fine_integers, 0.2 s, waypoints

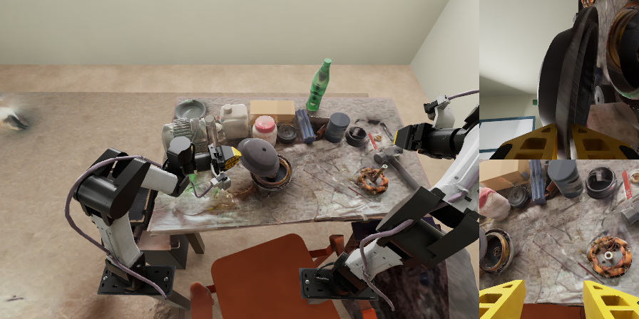R 299 -439 290, 59 27 -76, -1 -94 -35, 41. L 344 4 151, 28 -96 -9, -2 8 -100, 7. Camera -128 -23 835, 56 2 -83, 2 -100 -1
29867,-43891,29029,-26678,1699,-8629,4116,34364,384,15134,-3026,21581,-19774,655

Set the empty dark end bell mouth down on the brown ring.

29840,-43850,29058,-26603,1678,-8655,4182,33015,135,15401,-2758,21776,-20199,0
